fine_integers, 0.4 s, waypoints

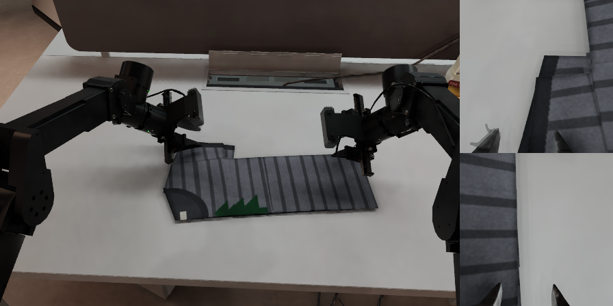R 581 -221 38, 33 51 -79, 91 4 41, 36. L 593 82 36, 34 -69 -64, -94 -16 -31, 37. Camera -33 -36 608, 71 5 -70, 7 -100 0
58148,-22076,3756,-18839,-22036,-9793,3563,59266,8230,3649,18763,-18208,11441,3749

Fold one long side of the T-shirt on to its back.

57554,-21636,3704,-18389,-22208,-9515,3626,59414,8113,3166,18775,-18216,11384,3683
